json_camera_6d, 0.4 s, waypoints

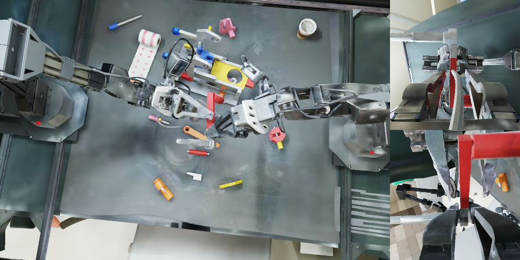R 34 9 639, -86 25 44, 47 10 88, 11. L 36 -30 645, 85 24 -47, 46 8 88, 29. Camera 919, 1 -19 -98
{"right": {"position": [0.034, 0.009, 0.639], "rotation": [-0.180, -0.962, 0.203, 0.473, 0.096, 0.876], "gripper": 0.011}, "left": {"position": [0.036, -0.030, 0.645], "rotation": [-0.250, 0.968, 0.040, 0.462, 0.083, 0.883], "gripper": 0.029}}

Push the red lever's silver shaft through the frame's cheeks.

{"right": {"position": [0.031, 0.010, 0.632], "rotation": [-0.189, -0.963, 0.193, 0.454, 0.089, 0.886], "gripper": 0.000}, "left": {"position": [0.032, -0.028, 0.642], "rotation": [-0.253, 0.966, 0.044, 0.466, 0.082, 0.881], "gripper": 0.027}}
